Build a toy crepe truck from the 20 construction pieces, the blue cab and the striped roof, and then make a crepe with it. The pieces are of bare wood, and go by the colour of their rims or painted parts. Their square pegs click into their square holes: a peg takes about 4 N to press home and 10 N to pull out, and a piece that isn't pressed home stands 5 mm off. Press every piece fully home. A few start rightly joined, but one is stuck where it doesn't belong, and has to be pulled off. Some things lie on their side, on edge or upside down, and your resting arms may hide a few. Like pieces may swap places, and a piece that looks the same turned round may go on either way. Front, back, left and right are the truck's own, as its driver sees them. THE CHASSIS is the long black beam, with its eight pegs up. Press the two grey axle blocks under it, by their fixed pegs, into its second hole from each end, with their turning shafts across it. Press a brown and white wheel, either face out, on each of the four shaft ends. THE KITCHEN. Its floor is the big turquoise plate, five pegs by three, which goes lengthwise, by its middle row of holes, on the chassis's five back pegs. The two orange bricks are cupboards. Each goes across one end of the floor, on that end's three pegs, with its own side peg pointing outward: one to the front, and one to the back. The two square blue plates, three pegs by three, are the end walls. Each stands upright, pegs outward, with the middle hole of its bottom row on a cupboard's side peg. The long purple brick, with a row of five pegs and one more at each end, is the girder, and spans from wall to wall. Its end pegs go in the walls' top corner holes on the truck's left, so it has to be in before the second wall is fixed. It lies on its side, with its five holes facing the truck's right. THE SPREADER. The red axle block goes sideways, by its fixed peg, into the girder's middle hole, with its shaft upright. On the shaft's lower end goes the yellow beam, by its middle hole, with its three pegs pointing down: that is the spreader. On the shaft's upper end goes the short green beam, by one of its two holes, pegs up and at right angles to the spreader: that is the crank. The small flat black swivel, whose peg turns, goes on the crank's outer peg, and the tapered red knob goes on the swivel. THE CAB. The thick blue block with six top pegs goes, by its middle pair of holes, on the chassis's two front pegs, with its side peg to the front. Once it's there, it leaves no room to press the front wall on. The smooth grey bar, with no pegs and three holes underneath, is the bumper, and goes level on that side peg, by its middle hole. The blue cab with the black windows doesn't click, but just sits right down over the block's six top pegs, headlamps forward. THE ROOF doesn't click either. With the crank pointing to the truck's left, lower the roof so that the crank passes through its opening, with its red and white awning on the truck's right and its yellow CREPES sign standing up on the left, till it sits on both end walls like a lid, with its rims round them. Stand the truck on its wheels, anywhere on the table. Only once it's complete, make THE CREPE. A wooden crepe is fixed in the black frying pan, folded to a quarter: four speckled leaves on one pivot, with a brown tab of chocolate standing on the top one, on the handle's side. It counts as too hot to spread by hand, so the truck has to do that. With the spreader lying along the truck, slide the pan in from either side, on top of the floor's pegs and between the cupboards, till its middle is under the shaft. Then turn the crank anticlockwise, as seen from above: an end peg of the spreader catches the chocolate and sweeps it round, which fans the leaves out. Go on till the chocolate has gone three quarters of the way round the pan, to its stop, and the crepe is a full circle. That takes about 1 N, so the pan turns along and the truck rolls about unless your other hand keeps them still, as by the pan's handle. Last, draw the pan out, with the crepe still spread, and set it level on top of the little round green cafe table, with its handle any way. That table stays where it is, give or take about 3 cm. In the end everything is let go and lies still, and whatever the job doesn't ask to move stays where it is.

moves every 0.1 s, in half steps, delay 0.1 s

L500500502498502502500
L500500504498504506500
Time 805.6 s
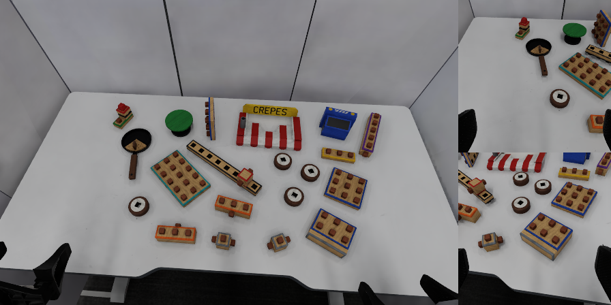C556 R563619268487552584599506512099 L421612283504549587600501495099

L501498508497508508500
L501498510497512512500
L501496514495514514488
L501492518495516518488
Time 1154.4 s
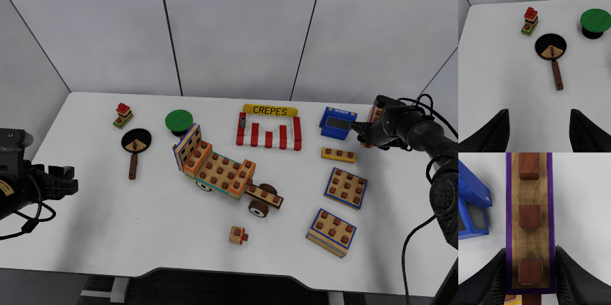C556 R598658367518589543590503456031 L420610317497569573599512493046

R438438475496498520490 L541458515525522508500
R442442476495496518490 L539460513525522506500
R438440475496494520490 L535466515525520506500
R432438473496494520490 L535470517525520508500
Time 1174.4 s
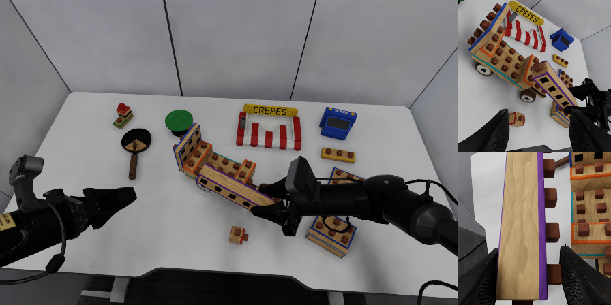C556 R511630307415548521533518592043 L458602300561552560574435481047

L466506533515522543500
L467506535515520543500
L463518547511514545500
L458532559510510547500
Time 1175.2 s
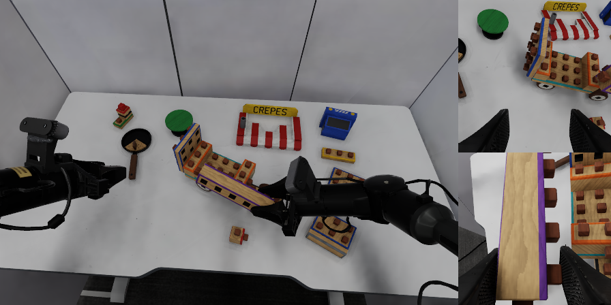C556 R511630307415548521533518592043 L448609317542568560590477463047

L508536552501498514500
L522542556503502516500
L529548566507504519500
L520536551505502514500
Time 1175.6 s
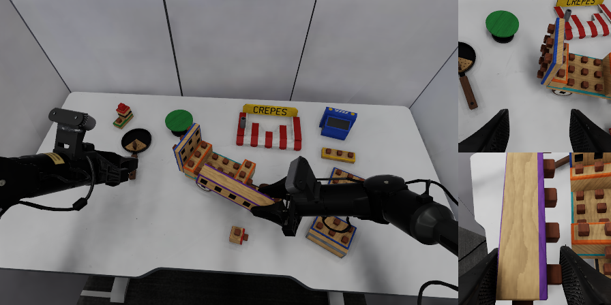C556 R511630307415548521533518592043 L450615325536571560591486462047

L529534544507504512500
L543534543509508511500
L545536541509510511500
L543534537509510509500
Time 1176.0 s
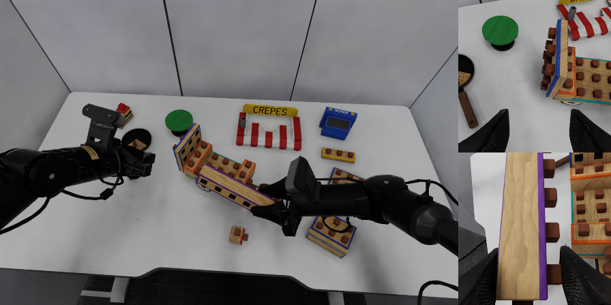C556 R511630307415548521533518592043 L456621333533572561590495457047

L538530531509508507500
L536526525506508506500
L528524522504506504500
L521522518
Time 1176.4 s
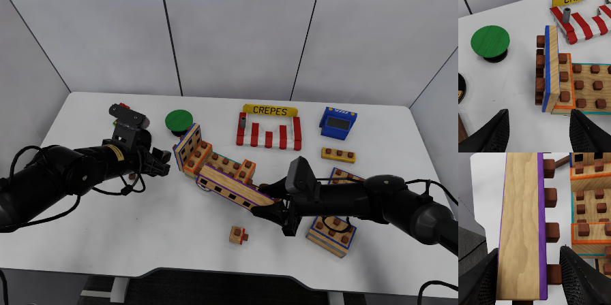C556 R511630307415548521533518592043 L462626337533570563588502452047

L517518517
L515516515502502500500
L511514513
L511516513
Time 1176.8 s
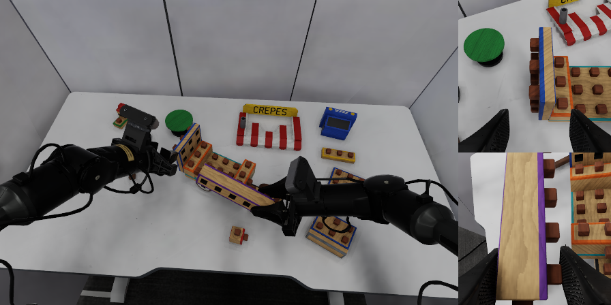C556 R511630307415548521533518592043 L465628339534570563587502451047

L511518511
L509516507
L504512506
L502508504
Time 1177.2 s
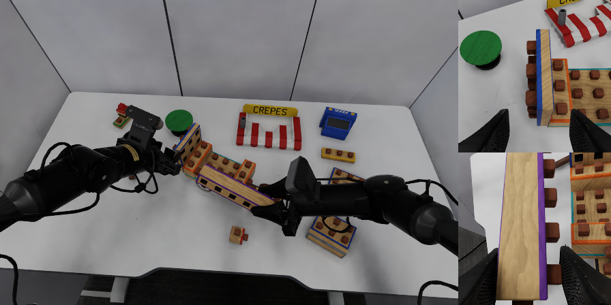C556 R511630307415548521533518592043 L467630341534569563587503450047

L502506504
L500506502
L500506502
L500504502
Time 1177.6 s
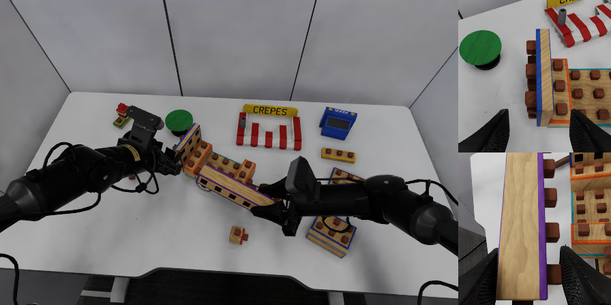C556 R511630307415548521533518592043 L467630341534570563587503450047

hold
hold
hold
hold
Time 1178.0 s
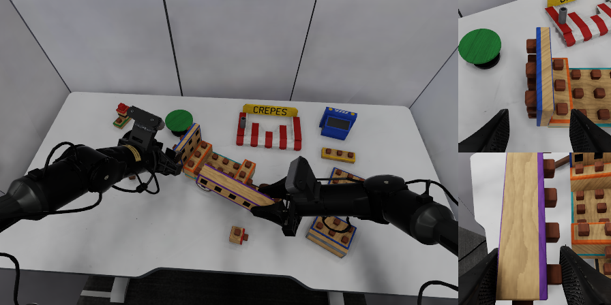C556 R511630307415548521533518592043 L467631341534570563587503450047

L507512514500502502500
L514522523
L516528527
L512522523
L509518519
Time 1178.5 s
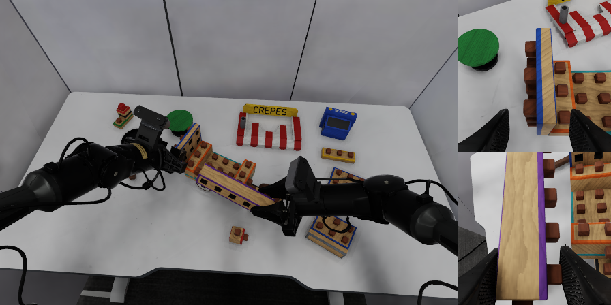C556 R511630307415548521533518592043 L469635344534570562587503450047

L509514515
L507512514
L505512514
L505512512
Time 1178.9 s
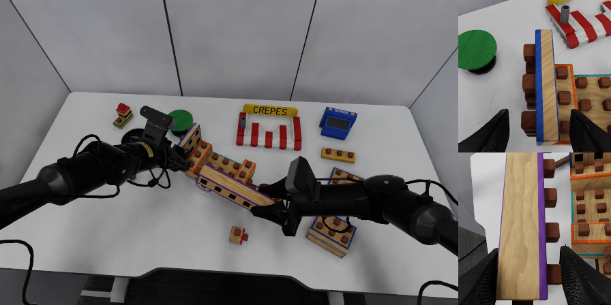C556 R511630307415548521533518592043 L470637347534570563587503450047

L505512512
L503510512
L501504508502500500460
L498502504502500500460
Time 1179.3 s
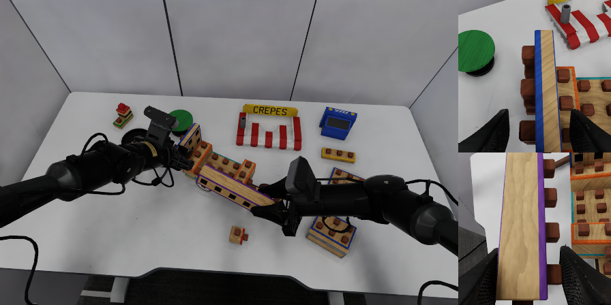C556 R511630307415548521533518592043 L471639349534570563586503450039

L498500502502500500468
L498500500500500500474
L498500502500500500474
L498500500500500500474
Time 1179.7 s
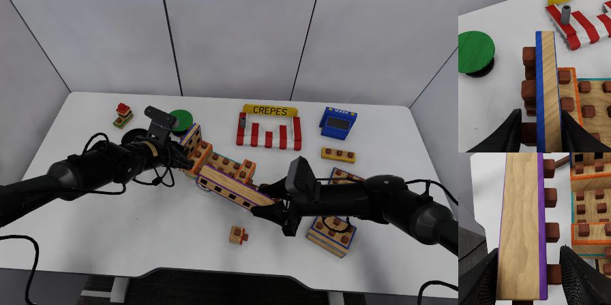C556 R511630307415548521533518592043 L471639349534570563586503450027

hold
hold
hold
hold
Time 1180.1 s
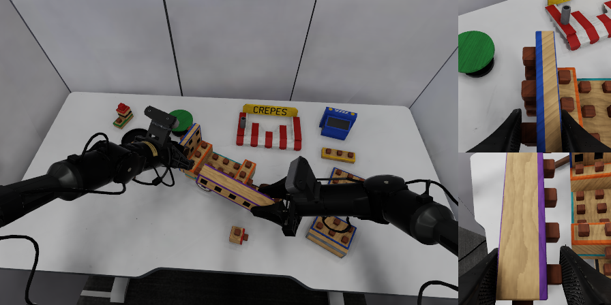C556 R511630307415548521533518592043 L471639349534570563586503450027

R506494504
R513488509502500500490
R523482512
R529474518504500500490
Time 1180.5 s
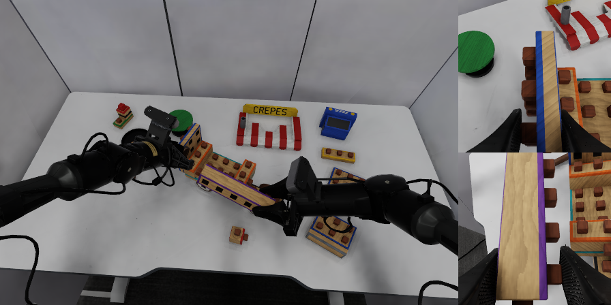C556 R512631307416549521534518592043 L471639349534570563586503450027

R538468519
R546464519504500498490
R560462522504500494490
R570462523503500492490
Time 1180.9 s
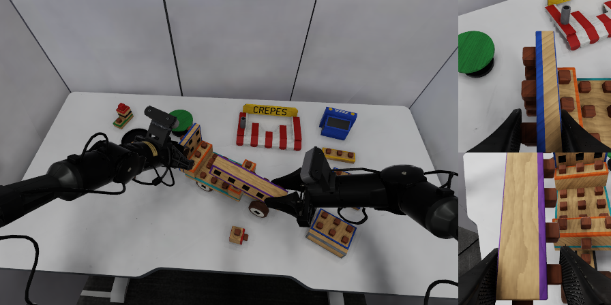C556 R519627311417550523536516592043 L471639349534570563586503450027

R555472518502500494490
R541486535503502488490
R530496558505504482490
R529502570504506480490
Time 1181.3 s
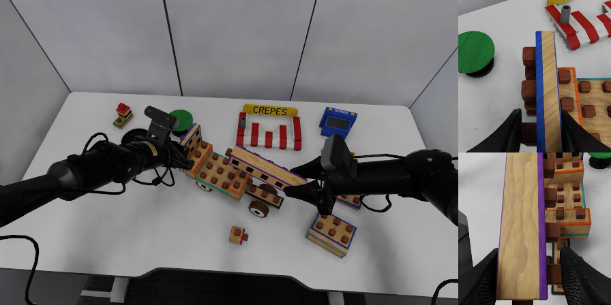C556 R527623315420555525537512592043 L471639349534570563586503450027

R510522577504510480490
R488536579505510482490
R475538572505508484490
R458540561503506486490
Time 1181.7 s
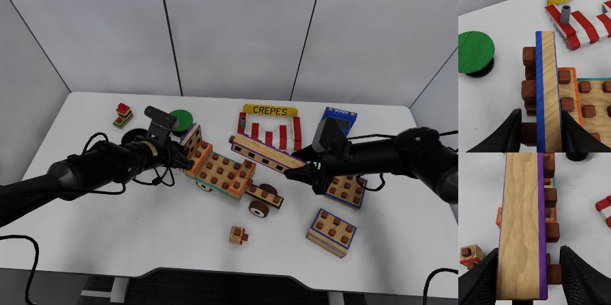C556 R528626327428562530541505591043 L471639349534570563586503450027

R452540552503506490490
R457534539503504492490
R460530533504504494490
R464524529502504496490
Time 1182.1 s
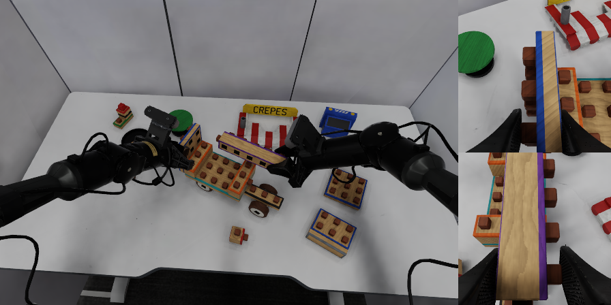C556 R521633333432566531542501591043 L471639349534570563586503450027

R468520528502506498490
R472514526
R476508524502504498490
R478504522
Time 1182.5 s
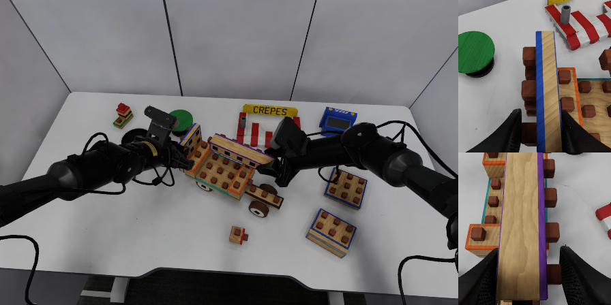C556 R516636335433568531543500590043 L471639349534570563586503450027

R481502519
R483504519
R485504519
R483504519
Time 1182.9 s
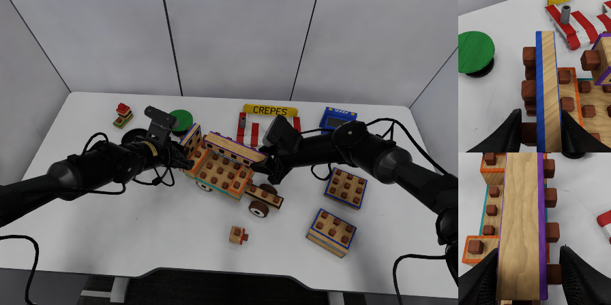C556 R512636336434568532543501590043 L471639349534570563586503450027

R489504517
R493502515
R497502512
R499502512
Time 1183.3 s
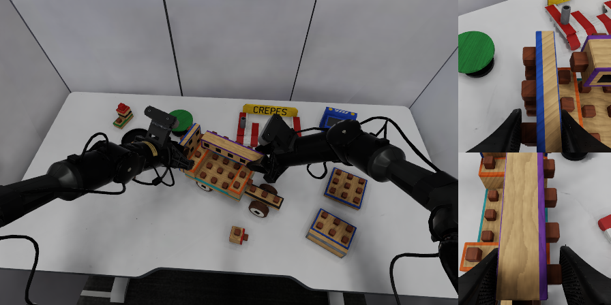C556 R511637337434568531543501590043 L471639349534570563586503450027

R499502512
R501500512
R501500508
R500500504
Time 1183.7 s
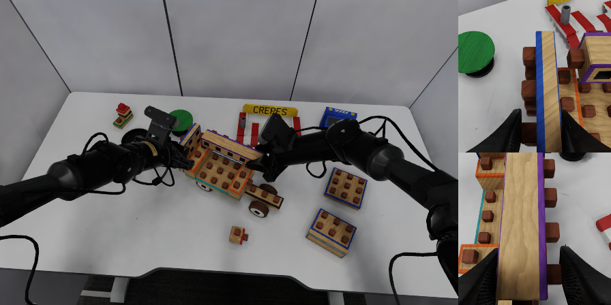C556 R511637338434568532544500590043 L471639349534570563586503450027

hold
hold
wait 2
R494502504
R491502509
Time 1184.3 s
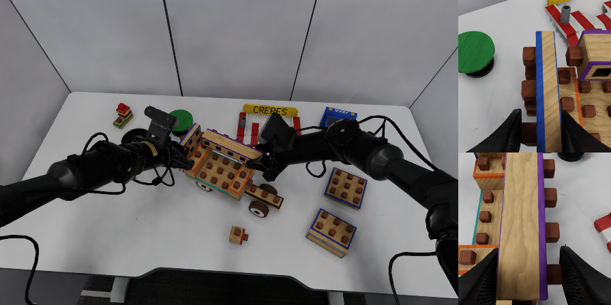C556 R511637339434568533544500590043 L471639349534570563586503450027

R489504511
R491504509
R496502504
hold
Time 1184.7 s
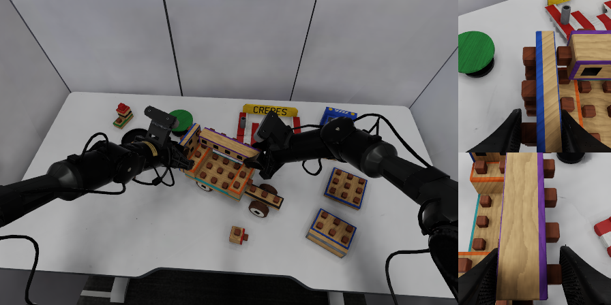C556 R509638340434568533544500590043 L471639349534570563586503450027

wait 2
R500498500
R500496500
R498498500
R498500500
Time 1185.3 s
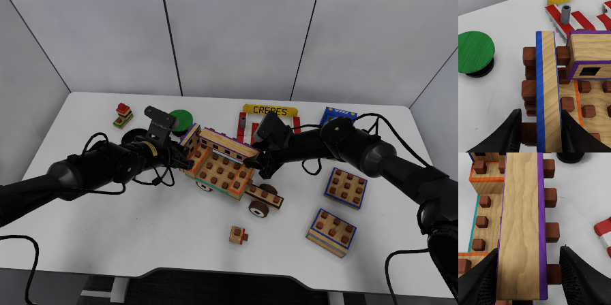C556 R509638340434568533544500590043 L471639349534570563586503450027

R494500502
R490500505
R492500505
R494500502
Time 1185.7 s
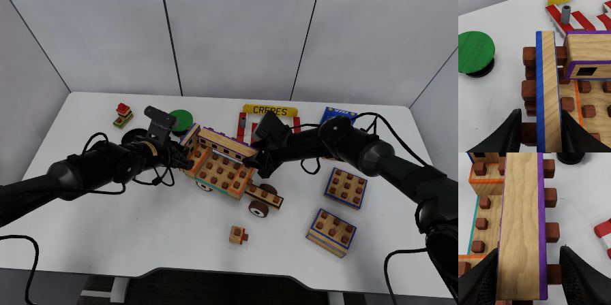C556 R508638341434568533544500590043 L471639349534570563586503450027

hold
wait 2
R498494500504502496490 L500502500
R496490500506504494490 L502502498
R484486503504504498490 L512500493502502502490
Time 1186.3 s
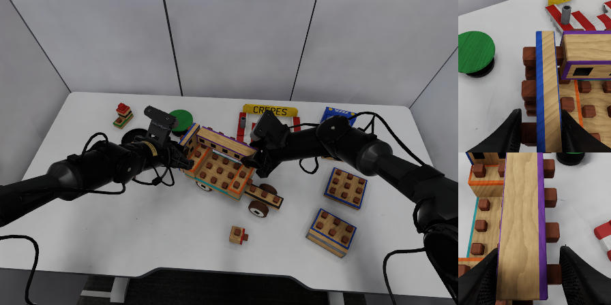C556 R507638341435568533544499590043 L471639349534570563586503450027

R475482508502506504490 L521500490502506502490
R471478510503506508490 L531498486502510500490
R469472510503506512490 L543496483504514500490
R473474510503504510490 L543498483504514500490
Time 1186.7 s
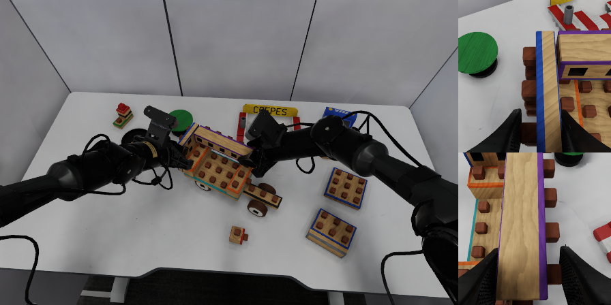C556 R506637341436569534546498589043 L471639349533570563587504450027

R475474510503504510490 L541498483504514500490
R475474510503506510490 L541496483504514500490
R475474508503506510490 L543496481504514500490
R483480507503504508490 L533498485502512500490
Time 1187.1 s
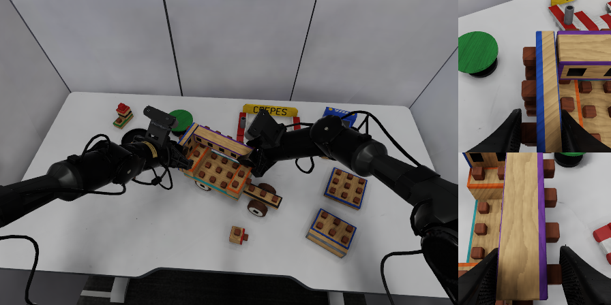C556 R506637342436569535546498589043 L471639349533570564587504450027

R486484505502502506490 L527498488502508500490
R490486505502502504490 L523500490502508500490
R494490502502500502490 L517500491500504498490
R498494502502500500490 L514500493
R502496502502500498490 L508502495500502498490
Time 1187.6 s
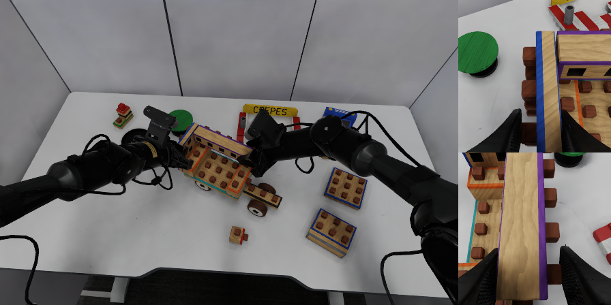C556 R506637342436569535546498589043 L471639349533570564587504450027

R504498500 L506502496498500498490
L508502495
L508502495
L508502495
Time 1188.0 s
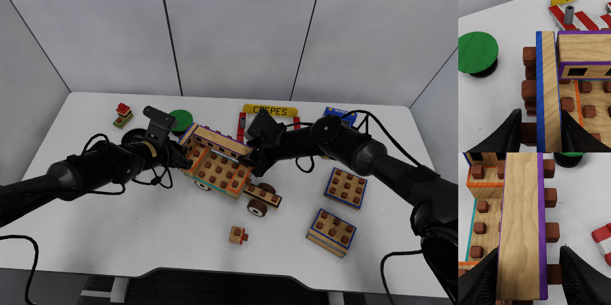C556 R506637342437569535545497589043 L470639349533570564587504450027

L508502495
L508502495
L508502495
L508502495
L508502495
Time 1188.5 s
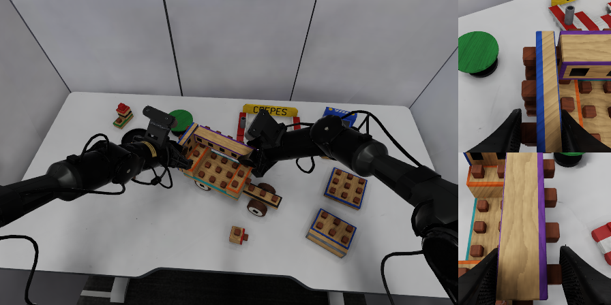C556 R506637342437569535545496589043 L470639349533570564587504451027

L506500496
L506502498
L506500498
L506500498
L506500498
L504500498
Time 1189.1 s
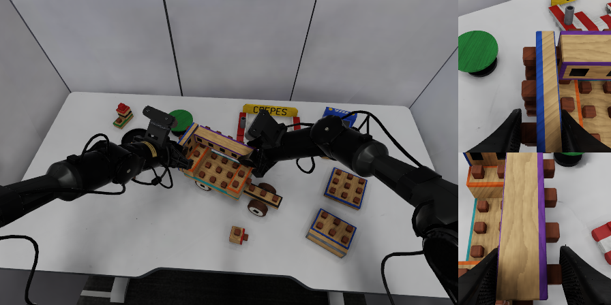C556 R506637341437569535546497589043 L471639349533570563587503451027

hold
hold
hold
hold
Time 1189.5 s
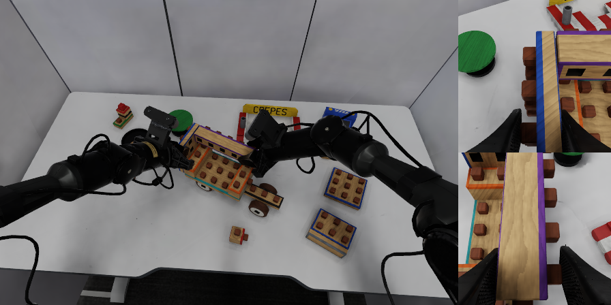C556 R506637341437569535546496589043 L471639349534570563587503450027

hold
hold
R500500502500498500517
R500500502500498500517
R500500502500498500515
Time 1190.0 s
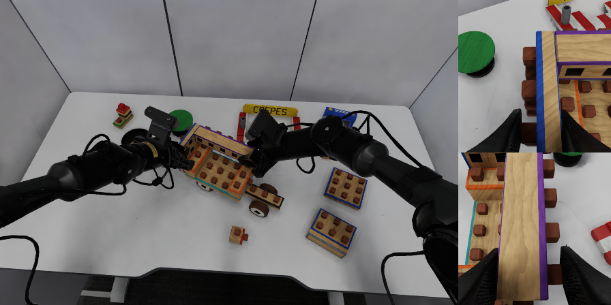C556 R506637342437569536546496589050 L472639348534570563586503450027

R500506498 L490502505
R502508496 L486502507
R502508496 L488502507
R500506496 L490502505
